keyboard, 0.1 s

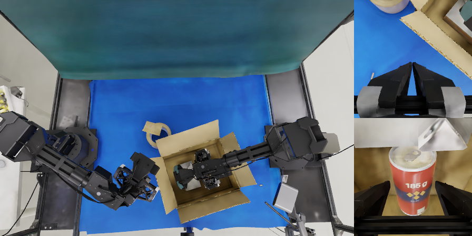R 138 964 53, 29 95 9, -30 1 95, 64. L -119 836 22, 20 91 35, 85 1 -53, 0. Camera 1006, 0 96 27, 100 0 0

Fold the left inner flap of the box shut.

R> r9
